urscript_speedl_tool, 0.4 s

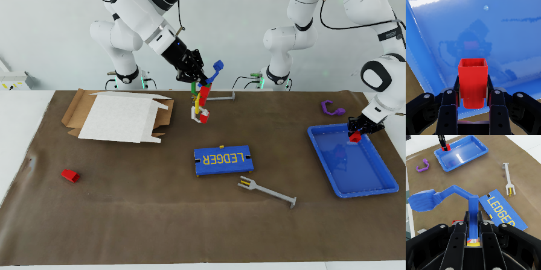R 15 544 607, 69 70 -18, -38 13 -92, 14. L 657 807 587, -3 100 3, -98 -3 18, 32. Camera 876, 2 82 58, 100 -2 0

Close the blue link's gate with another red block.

speedl(in_tool([0.000, 0.000, 0.000, 0.00, 0.00, 0.00]), a=5) # right
rq_move(254) # right
speedl(in_tool([-0.019, 0.160, -0.100, -0.20, -0.02, 0.02]), a=5) # left
rq_move(255) # left
